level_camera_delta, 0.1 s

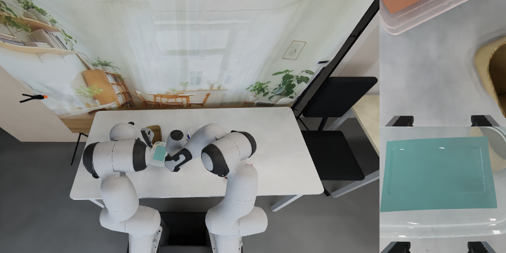R -136 1152 569, -21 97 7, 26 -2 97, 48. L -275 1151 605, 23 97 0, 24 -6 97, 47. Camera 1255, -1 82 57, 100 1 0

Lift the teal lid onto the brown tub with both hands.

R476501545498487502502 L495503524493488498501
